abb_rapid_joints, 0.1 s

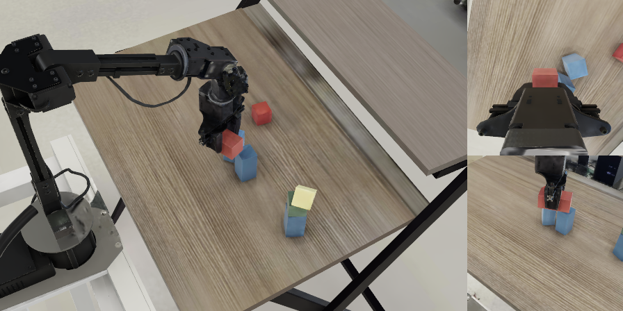R joints 2 2 21 1 68 -113, 283 12 110, 0 0 -100, 91 41 0, 29. Camera -14 -598 870, 30 57 -76, 89 -45 1
MoveAbsJ [1.9,1.8,21.2,0.8,67.8,-113.0], vmax, fine, tool0;
g_MoveTo 28.5;

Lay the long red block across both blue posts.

MoveAbsJ [3.4,5.3,15.8,0.7,70.3,-102.8], vmax, fine, tool0;
g_MoveTo 0.0;
